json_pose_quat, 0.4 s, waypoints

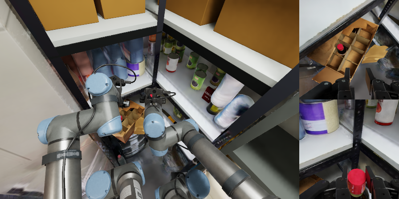R 410 -25 458, 90 -3 -44, -4 -100 -1, 29. L 342 155 442, 40 -2 -92, -11 -99 -2, 26. Camera -70 18 998, 64 -4 -77, -2 -100 3
{"right": {"position": [0.410, -0.025, 0.458], "rotation": [0.007, 0.849, -0.021, 0.528], "gripper": 0.029}, "left": {"position": [0.342, 0.155, 0.442], "rotation": [0.001, -0.977, 0.057, -0.206], "gripper": 0.026}}

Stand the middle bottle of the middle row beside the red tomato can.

{"right": {"position": [0.390, -0.063, 0.499], "rotation": [0.063, 0.843, -0.106, 0.524], "gripper": 0.000}, "left": {"position": [0.365, 0.169, 0.513], "rotation": [0.012, -0.974, -0.041, -0.222]}}
